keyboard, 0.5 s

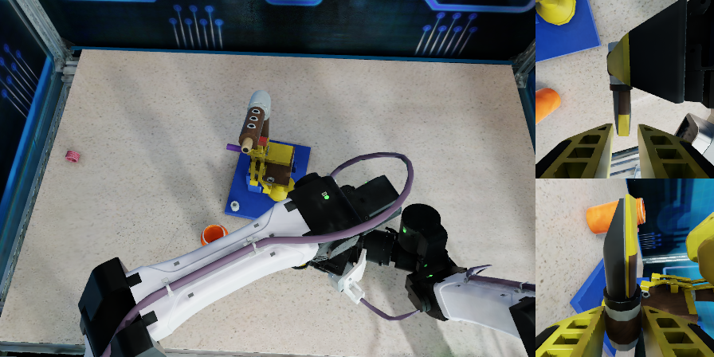R 97 725 233, -91 26 32, -18 -95 25, 27. L 77 671 186, 2 99 14, 91 4 -42, 18. Camera 826, 1 90 43, 100 -1 0

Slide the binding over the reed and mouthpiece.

R> a1 r1 x27 L> a40 r50 s33 e3 l1 z31
